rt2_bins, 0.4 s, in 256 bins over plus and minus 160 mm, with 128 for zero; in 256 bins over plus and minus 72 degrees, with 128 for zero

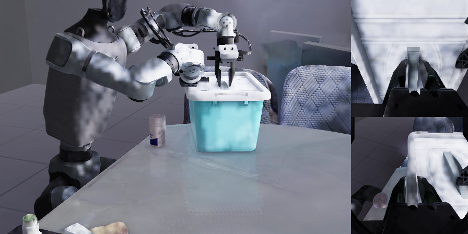R 185 199 176, -35 77 -54, 91 42 0, 21. L 281 240 180, 5 -13 -99, -92 -40 1, 23. Camera 612 -935 451, -36 88 -30, 92 38 0

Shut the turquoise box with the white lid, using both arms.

0 127 128 128 129 128 129 135 129 128 128 128 128 129 132
